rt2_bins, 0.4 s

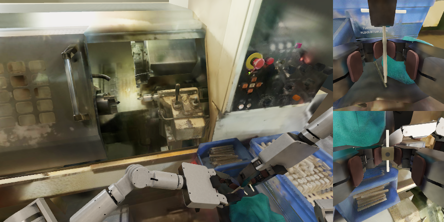R 404 -325 160, -3 44 -90, -15 89 44, 29. L 399 -316 115, 13 -90 -42, -99 -13 -3, 18. Base. Camera 58 1 797, 80 0 -60, 0 -100 0

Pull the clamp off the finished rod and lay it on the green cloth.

0 128 121 142 128 128 128 183 128 128 128 128 128 128 210 128 128 128
